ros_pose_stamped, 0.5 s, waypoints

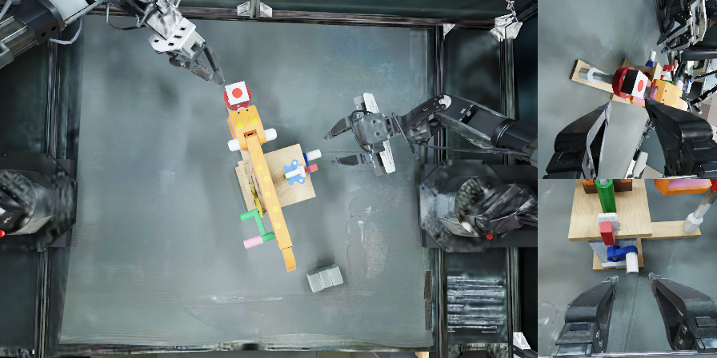R 110 -156 109, -23 75 -62, 96 28 -2, 36. L 230 73 165, -40 -67 -62, -38 -49 78, 40. Camera 10 10 846, 5 -6 -100, 1 -100 6
right_pose: {position: {x: 0.1103, y: -0.1562, z: 0.1095}, orientation: {x: -0.543, y: -0.716, z: -0.255, w: 0.356}}
right_gripper: {position: 0.0361}
left_pose: {position: {x: 0.2302, y: 0.0734, z: 0.1650}, orientation: {x: 0.859, y: -0.272, z: -0.098, w: 0.423}}
left_gripper: {position: 0.0401}

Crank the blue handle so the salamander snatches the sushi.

right_pose: {position: {x: 0.1103, y: -0.1561, z: 0.1095}, orientation: {x: -0.543, y: -0.716, z: -0.256, w: 0.356}}
right_gripper: {position: 0.0358}
left_pose: {position: {x: 0.2175, y: 0.0989, z: 0.1332}, orientation: {x: 0.750, y: -0.461, z: 0.127, w: 0.456}}
left_gripper: {position: 0.0402}
